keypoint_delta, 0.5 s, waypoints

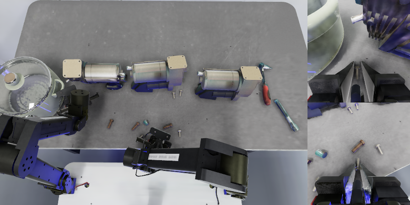R 38 849 166, 26 75 60, 92 0 -40, 10. L -323 845 344, -34 65 67, 90 1 45, 21. Camera 861, 0 94 35, 100 0 0

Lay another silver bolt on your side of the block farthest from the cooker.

R522463507508503492489502501 L500500500496500498504500502
